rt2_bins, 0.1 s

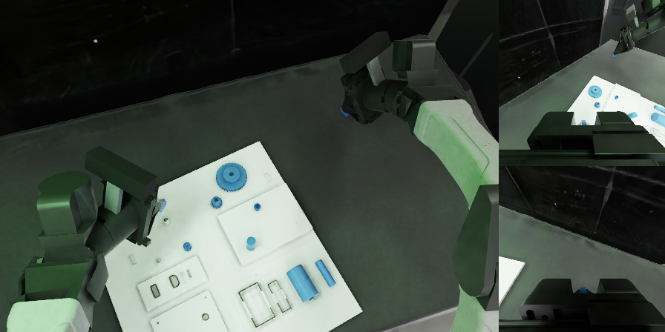R 541 -340 61, 70 24 -67, 37 -93 5, 9. L 432 75 125, 56 -62 -55, -74 -68 1, 6. Camera 166 9 772, 40 -15 -90, -32 -95 1

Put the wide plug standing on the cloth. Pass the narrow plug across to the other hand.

0 128 128 124 128 130 128 236 130 121 129 129 129 107 247
